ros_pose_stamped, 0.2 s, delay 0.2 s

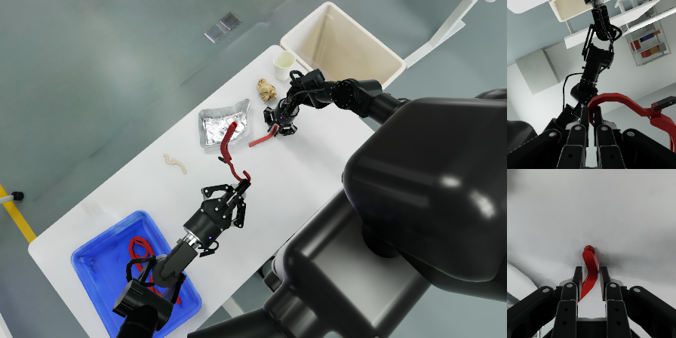R 391 -186 20, 8 28 -96, -97 -20 -14, 25. L 246 77 392, 13 -98 -15, 91 6 41, 7. Camera 112 169 1121, 19 -18 -96, -67 -74 0
right_pose: {position: {x: 0.3914, y: -0.1863, z: 0.0205}, orientation: {x: -0.773, y: 0.617, z: 0.057, w: 0.136}}
right_gripper: {position: 0.0250}
left_pose: {position: {x: 0.2460, y: 0.0772, z: 0.3917}, orientation: {x: 0.610, y: 0.452, z: -0.317, w: 0.568}}
left_gripper: {position: 0.0075}

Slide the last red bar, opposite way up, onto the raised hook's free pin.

right_pose: {position: {x: 0.3909, y: -0.1841, z: 0.0177}, orientation: {x: -0.772, y: 0.618, z: 0.057, w: 0.136}}
right_gripper: {position: 0.0000}
left_pose: {position: {x: 0.2441, y: 0.0843, z: 0.4053}, orientation: {x: 0.580, y: 0.454, z: -0.326, w: 0.592}}
left_gripper: {position: 0.0000}
